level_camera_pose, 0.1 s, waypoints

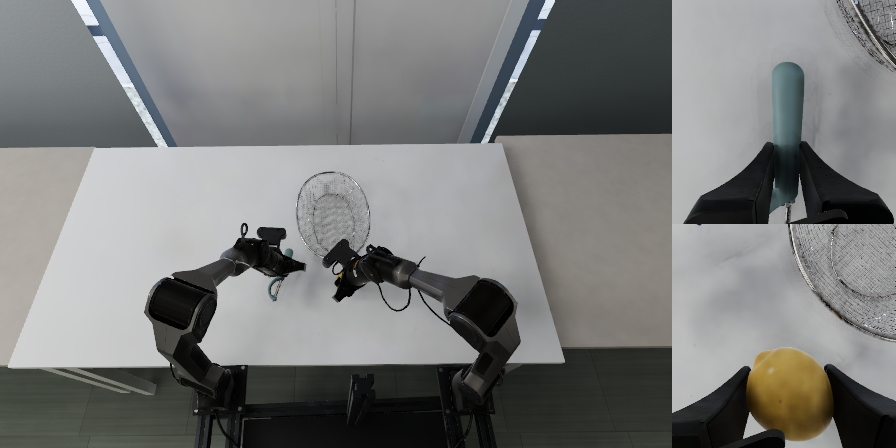R 20 983 412, -28 93 24, 63 -1 78, 54. L -157 1008 450, 17 96 22, 98 -14 -16, 19. Camera 1058, -1 86 51, 100 1 0
R505746353472593524563499578054 L461752362517596522598486484019

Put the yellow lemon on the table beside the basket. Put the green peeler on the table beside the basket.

R500754354469592526566501575014 L462759360517595528596491472000
